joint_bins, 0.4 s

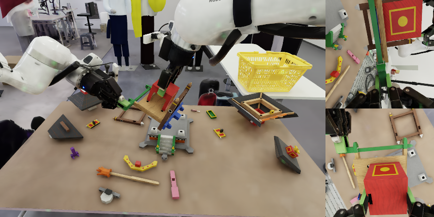R joints 27 -5 14 -113 11 126 -27, 441 15 282, 14 29 -95, 91 -42 0, 69. L joints -27 -2 24 -127 -60 86 42, 395 150 238, -40 -85 -35, -15 -32 94, 14. Camera -101 18 577, 82 1 -57, 3 -100 2

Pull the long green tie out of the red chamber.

129 128 128 128 128 128 128 83 127 124 129 124 130 129 127 0
